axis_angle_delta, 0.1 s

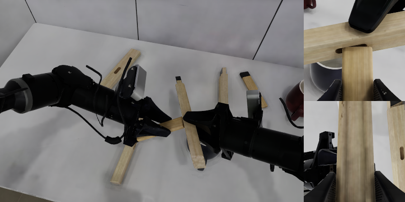R 285 -49 176, 28 89 -36, -16 -32 -93, 34. L 280 7 153, 7 -89 -45, -97 -16 16, 28. Camera 30 -29 625, 54 14 -83, 25 -97 0

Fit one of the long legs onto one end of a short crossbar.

right position: -0.2 0.2 0.1; rotation: 0.48 0.19 0.86 1.1; gripper: 0.0
left position: 0.5 -0.1 -0.5; rotation: 0.41 -0.75 -0.52 0.7; gripper: 0.0
